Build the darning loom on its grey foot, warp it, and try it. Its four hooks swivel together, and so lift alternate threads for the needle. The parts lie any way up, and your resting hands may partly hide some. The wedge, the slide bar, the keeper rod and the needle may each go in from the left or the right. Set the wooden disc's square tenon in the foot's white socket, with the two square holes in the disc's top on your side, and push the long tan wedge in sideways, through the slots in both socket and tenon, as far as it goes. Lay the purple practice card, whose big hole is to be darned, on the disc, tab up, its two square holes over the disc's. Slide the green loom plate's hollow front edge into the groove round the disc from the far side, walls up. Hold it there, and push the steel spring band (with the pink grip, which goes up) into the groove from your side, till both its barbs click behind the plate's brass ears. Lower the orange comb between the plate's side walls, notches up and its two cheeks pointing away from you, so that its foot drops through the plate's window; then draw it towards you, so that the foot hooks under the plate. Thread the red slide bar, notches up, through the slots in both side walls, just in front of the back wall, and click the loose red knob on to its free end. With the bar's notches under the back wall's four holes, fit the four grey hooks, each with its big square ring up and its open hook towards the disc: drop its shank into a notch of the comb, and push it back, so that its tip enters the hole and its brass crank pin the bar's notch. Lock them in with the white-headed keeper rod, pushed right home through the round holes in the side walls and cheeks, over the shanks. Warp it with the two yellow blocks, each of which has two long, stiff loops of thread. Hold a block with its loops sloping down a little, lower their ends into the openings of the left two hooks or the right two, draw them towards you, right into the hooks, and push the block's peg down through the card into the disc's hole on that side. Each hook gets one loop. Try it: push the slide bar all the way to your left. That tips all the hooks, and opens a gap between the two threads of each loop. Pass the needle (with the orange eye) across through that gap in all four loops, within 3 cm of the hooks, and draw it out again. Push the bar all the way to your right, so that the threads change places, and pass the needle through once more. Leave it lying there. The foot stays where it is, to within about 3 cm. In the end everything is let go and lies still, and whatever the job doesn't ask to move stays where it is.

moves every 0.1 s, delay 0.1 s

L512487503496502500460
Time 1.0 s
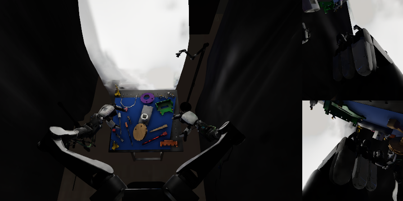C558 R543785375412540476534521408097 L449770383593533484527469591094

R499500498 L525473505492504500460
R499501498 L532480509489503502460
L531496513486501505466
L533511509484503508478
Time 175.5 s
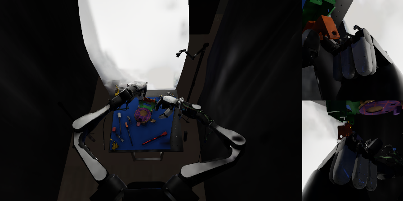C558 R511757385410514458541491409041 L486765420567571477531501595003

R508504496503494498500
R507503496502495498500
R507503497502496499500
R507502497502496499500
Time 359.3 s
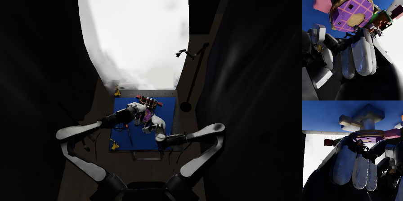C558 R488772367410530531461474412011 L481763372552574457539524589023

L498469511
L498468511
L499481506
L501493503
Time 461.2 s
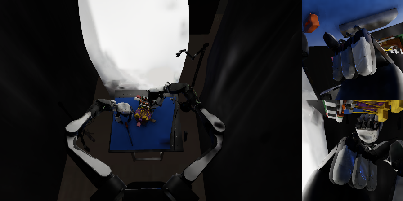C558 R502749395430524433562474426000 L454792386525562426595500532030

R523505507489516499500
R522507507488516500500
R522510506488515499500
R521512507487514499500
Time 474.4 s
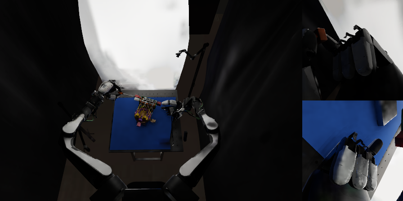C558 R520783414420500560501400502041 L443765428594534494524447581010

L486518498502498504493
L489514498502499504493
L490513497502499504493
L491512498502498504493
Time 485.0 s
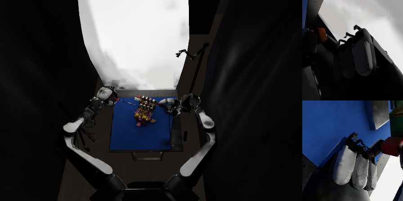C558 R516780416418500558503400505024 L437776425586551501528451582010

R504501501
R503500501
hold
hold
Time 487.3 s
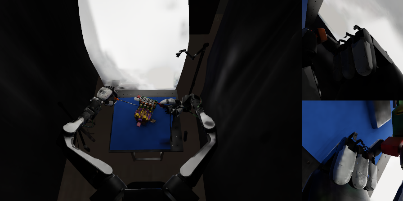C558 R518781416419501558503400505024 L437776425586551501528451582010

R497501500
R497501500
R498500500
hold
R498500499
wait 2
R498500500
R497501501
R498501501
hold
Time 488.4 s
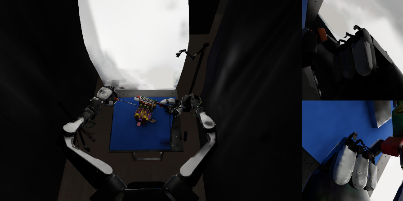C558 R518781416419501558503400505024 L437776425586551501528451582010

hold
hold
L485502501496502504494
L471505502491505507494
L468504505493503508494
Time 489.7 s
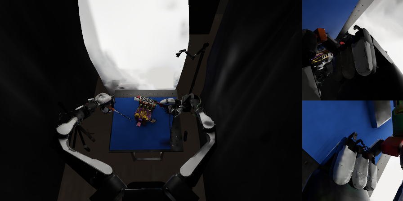C558 R518781416419501558503400505024 L430786406571564472548485587010

L509507478494499501494
L506508484495499500494
L504511488496498501494
L505512489496499501494
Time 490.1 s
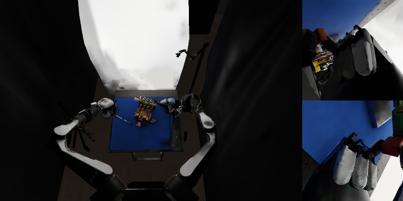C558 R518781416419501558503400505024 L433790399571563469546492588010

L506510489496499500494
L505508492497499501494
L504507493497500501494
L504507494
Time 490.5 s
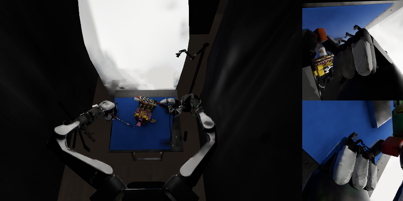C558 R518781416419501558503400505024 L434792396571563467546496589010

L503507495498500500494
L504507494497500500494
L504506494
L503503496
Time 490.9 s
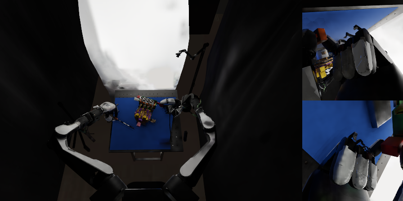C558 R518781416419501558503400505024 L435794395570562465546498589010

L502502498
hold
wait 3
L501504499
L501506500499500500494
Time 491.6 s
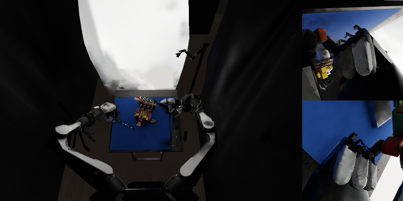C558 R518781416419501558503400505024 L435795394570562465546498589010

L501508499
L500505500
L501504500499500501494
L501503501
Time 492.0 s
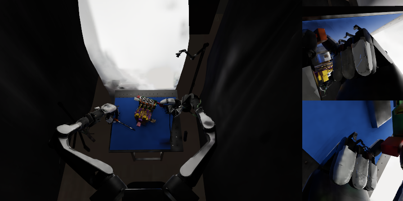C558 R518781416419501558503400505024 L436798394570562464546500589010

L501503501
L500503500
L500502500500500500524
L499501501500499500524
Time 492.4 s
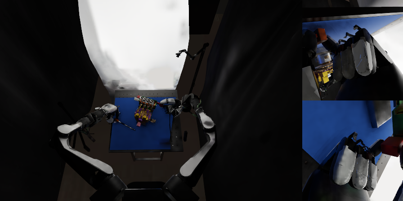C558 R518781416419501558503400505024 L436798394570562464546500589011

L499501501500500501518
L499500500500500501511
L499500500500500500508
L500500500500500500506
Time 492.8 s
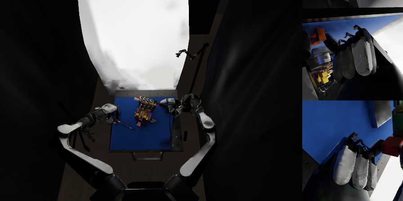C558 R518781416419501558503400505024 L436798394570562464546500589024

L500500500500500500505
L500500500500500500505
L500500500500500500505
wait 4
L500497500
L500493500
L500488500
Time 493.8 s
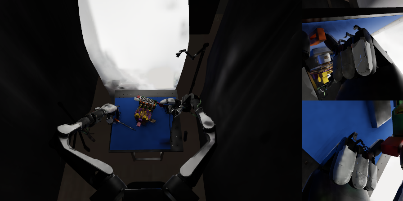C558 R518781416419501558503400505024 L436798394570562464546500589025

L499484500
L498481501
L498480501
L490485511500492502518
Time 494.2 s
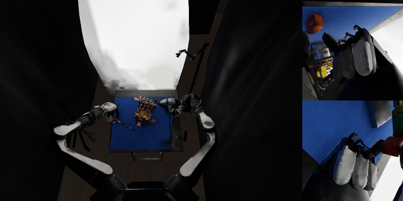C558 R518781416419501558503400505024 L437792394570561463546501589025

L482492521500485503518
L484495526498482500514
L490496526496482496509
L495496527496483493507
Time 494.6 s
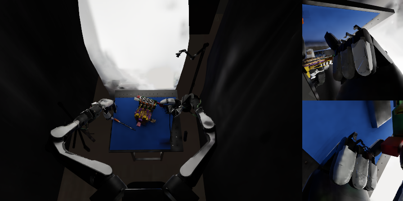C558 R518781416419501558503400505024 L431789403576561478525503597038

L499497527496484491506
L501497527497484490505
L502497526497484490500
L504497525496485489500
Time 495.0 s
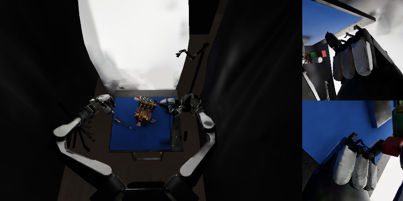C558 R518781416419501558503400505024 L431787413587549494503506600039

L504497525496486488500
L505497524496486488500
L506497523496487488500
L508496522496487487500
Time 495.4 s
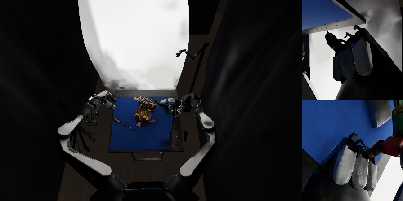C558 R518781416419501558503400505024 L432785422594534509485514598039

L510497522496488486500
L510496521495488486500
L510496521495489487500
L511495520495489486500
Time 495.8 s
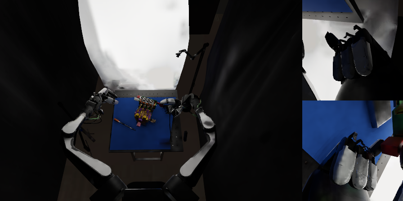C558 R518781416419501558503400505024 L436783430596517524472524593039

L510495520495489486500
L511495519495490486500
L513494519495491485500
L515494518495491484500
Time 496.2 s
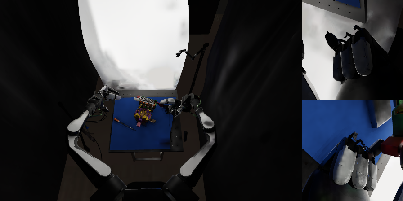C558 R518781416419501558503400505024 L439780438593499538465538586039

L515494517494491484500
L515494515493492484500
L515493515494492484500
L515493515493492485500
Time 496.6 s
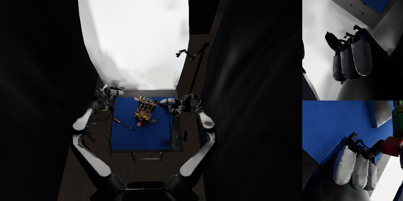C558 R518781416419501558503400505024 L445777444585483550465553577039

L515494514493493485500
L515495512492493485500
L515496511491493485500
L515497509491493486500
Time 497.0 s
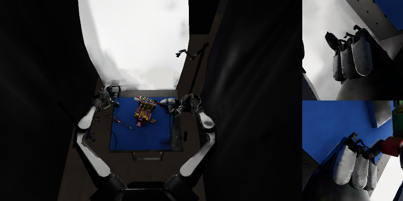C558 R518781416419501558503400505024 L449775449574473561470568566039

L515497509490493485500
L515500506489495487500
L514501505488495487500
L515502502487495487500
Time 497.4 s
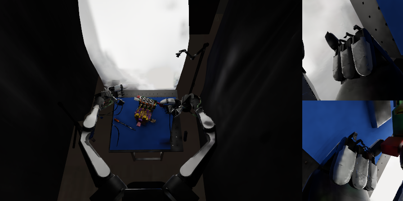C558 R518781416419501558503400505024 L454774451562470573478583552039

L516504500486496488500
L517506495485498490500
L517507493484498490500
L518508488484500491500
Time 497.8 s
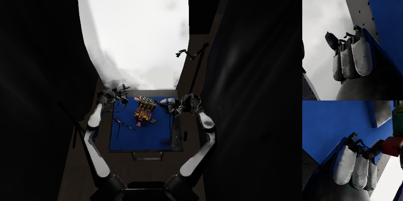C558 R518781416419501558503400505024 L459776450554478582489594532039

L517509484483502492500
L516509481483503493500
L513508482486503495500
L511506485489504496500
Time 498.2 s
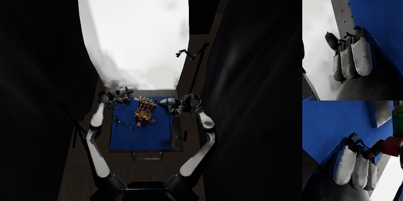C558 R518781416419501558503400505024 L465780443555492583498599511039

L508503487492503497500
L506502489493502498500
L506502489494503499500
L503502492496503499500
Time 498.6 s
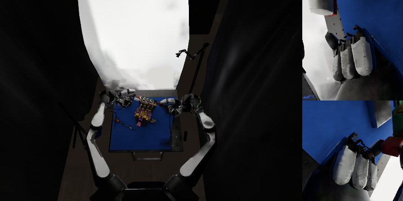C558 R518781416419501558503400505024 L468781438558499582502600500039

L502501493496502499500
L501501494496501499500
L503502493496502499500
L503501494497502499500
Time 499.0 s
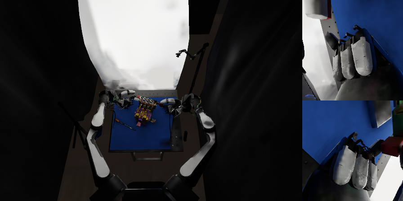C558 R518781416419501558503400505024 L468782436560503580502600495039

L502501497
hold
hold
hold
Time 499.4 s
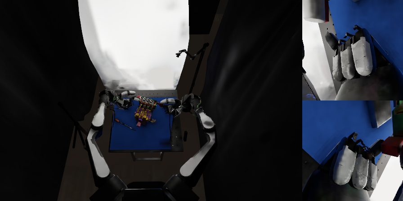C558 R518781416419501558503400505024 L468782435560503580503600494039

hold
L506499497500499501500
L511499495
L510497494
L506498496500500501500
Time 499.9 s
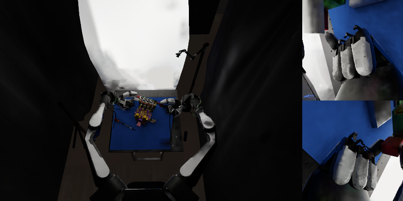C558 R518781416419501558503400505024 L473782433561504579503600493039

L504499498
L507498497501500502500
L505499498
L504498498
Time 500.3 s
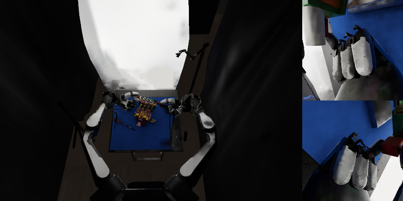C558 R518781416419501558503400505024 L475782432559506580501600493039

L503498499500499500500
L504498499
L505499499501500501500
L503500499
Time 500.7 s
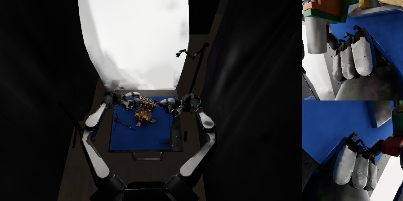C558 R518781416419501558503400505024 L476781432559506581500600492039

hold
hold
L498499501
L498499501
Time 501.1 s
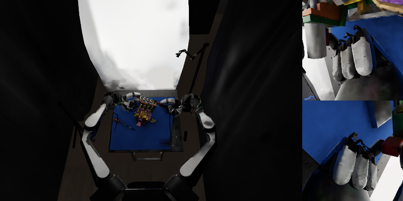C558 R518781416419501558503400505024 L477781431559506581500600493039

hold
hold
hold
hold
L499500501500500500460
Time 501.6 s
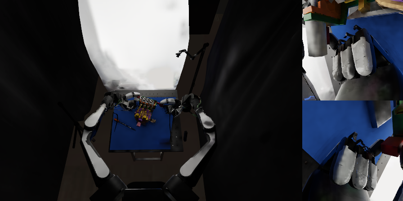C558 R518781416419501558503400505024 L476781431559506581500600493039

L498500501500500500460
L498500501500499500474
L499500501500499500479
L499500500500500500479
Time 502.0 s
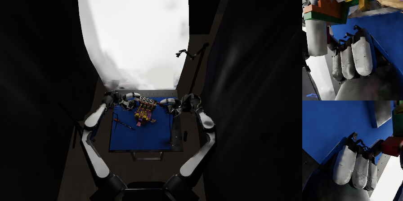C558 R518781416419501558503400505024 L476781432558506581500600493025

L499500500500500500479
hold
L498500501
L496500501
L495501502
